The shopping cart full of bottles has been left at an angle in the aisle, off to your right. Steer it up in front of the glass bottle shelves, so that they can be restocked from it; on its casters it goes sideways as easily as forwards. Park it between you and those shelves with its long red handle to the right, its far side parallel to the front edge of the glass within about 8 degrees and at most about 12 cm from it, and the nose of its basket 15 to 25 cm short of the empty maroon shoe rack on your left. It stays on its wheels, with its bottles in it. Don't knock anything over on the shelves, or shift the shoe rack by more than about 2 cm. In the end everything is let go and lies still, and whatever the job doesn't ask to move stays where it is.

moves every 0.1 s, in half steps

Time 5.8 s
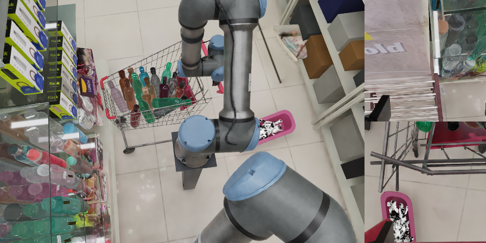C570 R534815426499600500469500595088 L431650162452588493489502599087

R505528503
R507526504
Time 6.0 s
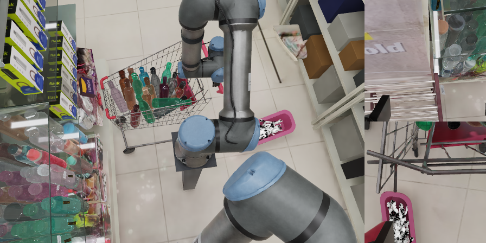C570 R534818426499600500469500595088 L431650162452588493489502599087

R507520504
R509516504
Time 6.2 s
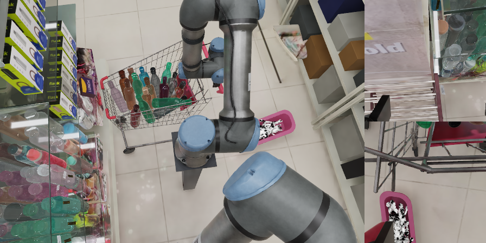C570 R535820426499600500469500595088 L431650162452588493489502599087

R509508504
R509504504
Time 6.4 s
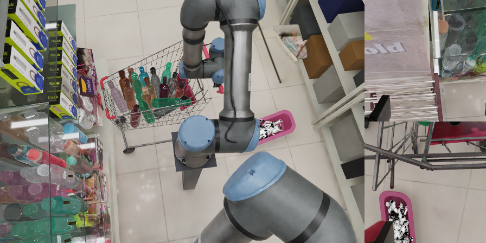C570 R536820426499600500469500595088 L431650162452588493489502599087

R507500504
R507500504
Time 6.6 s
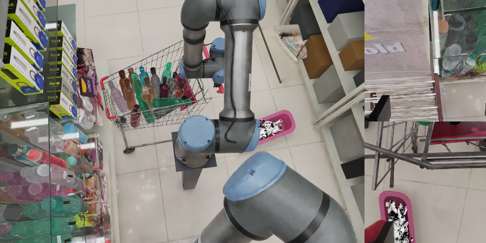C570 R536820427499600500469499595088 L431650162452588493489502599087

R507500504
R507500504
